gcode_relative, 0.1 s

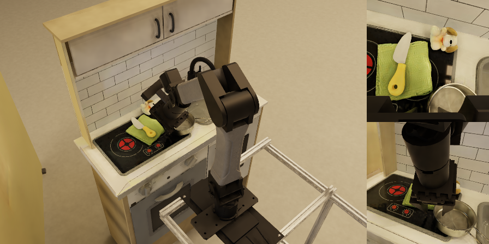R 333 -60 27, 53 2 -85, 21 -97 11, 36. Camera -364 426 903, 56 -43 -70, -61 -79 0

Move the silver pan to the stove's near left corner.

G91 G1 X0.0 Y0.0 Z0.0 A0.0 B0.0 C0.0 S37.0
